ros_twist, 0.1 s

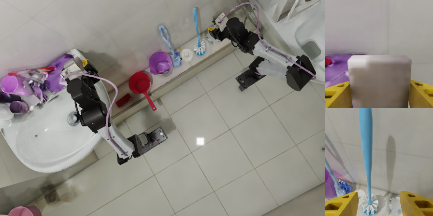R 304 -274 423, 84 21 -49, 25 -97 0, 44. L 350 327 777, 94 -1 -35, -1 -100 -1, 54. Camera -105 62 1665, 16 8 -98, -53 -83 -16

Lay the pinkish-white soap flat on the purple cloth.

right_twist: {linear: {x: 0.000, y: 0.000, z: 0.000}, angular: {x: 0.00, y: 0.00, z: 0.00}}
right_gripper: {position: 0.045}
left_twist: {linear: {x: 0.008, y: 0.109, z: -0.006}, angular: {x: -0.01, y: 0.03, z: 0.24}}
left_gripper: {position: 0.049}
